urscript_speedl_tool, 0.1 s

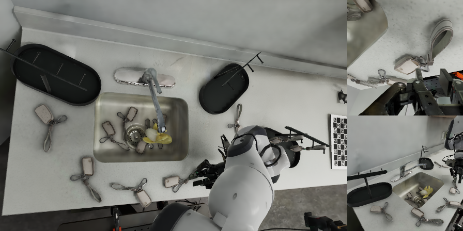R 396 814 -103, -63 73 -28, 60 23 -76, 30. Camera 1018, 35 92 17, 93 -36 0

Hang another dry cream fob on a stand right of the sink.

speedl(in_tool([0.017, 0.005, 0.049, 0.00, 0.00, 0.00]), a=5)
rq_move(167)
